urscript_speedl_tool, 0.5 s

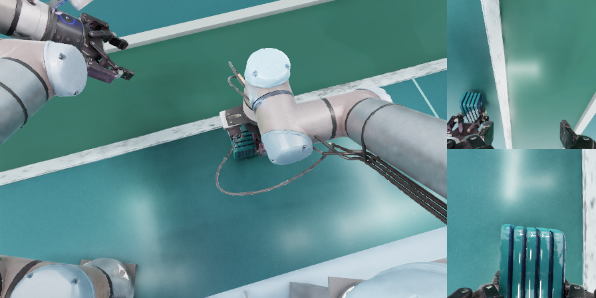R 62 717 322, 0 100 1, -26 -1 97, 63. L -229 513 428, 62 77 17, -26 0 96, 81. Camera 765, -3 92 38, 100 3 0

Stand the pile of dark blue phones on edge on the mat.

speedl(in_tool([0.001, 0.001, -0.001, 0.00, 0.00, 0.00]), a=5) # right
rq_move(138) # right
speedl(in_tool([-0.001, 0.000, 0.000, 0.00, 0.00, 0.00]), a=5) # left
rq_move(22) # left
